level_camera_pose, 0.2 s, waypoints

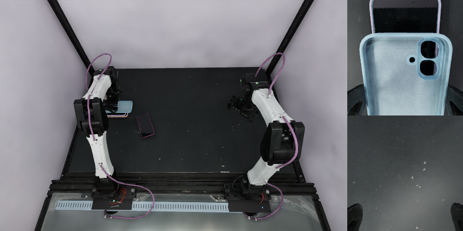R 301 815 498, 0 99 16, 81 10 -58, 93. L -353 869 595, -16 99 0, 3 0 100, 75. Camera 940, -3 86 52, 100 3 0
R575704374500599516581510442093 L412717399484599500503500600075

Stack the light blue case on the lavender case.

R575704375499599517580511441093 L410715399483599501502500600070
